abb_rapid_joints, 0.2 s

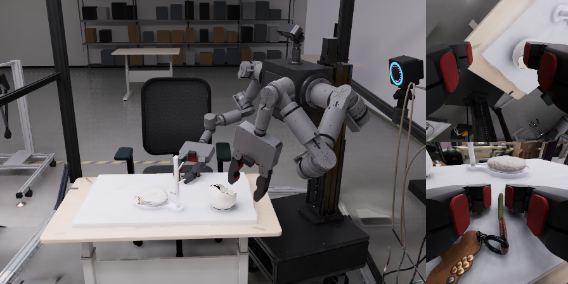R joints 97 -51 -105 -81 -66 -43 95, 497 -215 22, 63 72 -30, 75 -66 0, 31. L joints -136 -61 116 -118 -79 117 -96, 366 290 186, -1 -38 -92, 47 -82 33, 106. Camera 989 1614 912, -32 -88 -34, -94 34 0
T_ROB_R: MoveAbsJ [97.0,-51.2,-104.9,-80.7,-65.8,-43.2,94.6], vmax, fine, tool0;
T_ROB_R: g_MoveTo 31.4;
T_ROB_L: MoveAbsJ [-136.3,-60.8,116.3,-118.2,-78.9,117.3,-95.7], vmax, fine, tool0;
T_ROB_L: g_MoveTo 106.0;

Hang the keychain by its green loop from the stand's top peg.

T_ROB_R: MoveAbsJ [96.1,-50.7,-104.2,-80.8,-64.8,-43.8,93.8], vmax, fine, tool0;
T_ROB_R: g_MoveTo 23.3;
T_ROB_L: MoveAbsJ [-135.8,-60.5,116.1,-118.4,-78.9,117.2,-95.2], vmax, fine, tool0;
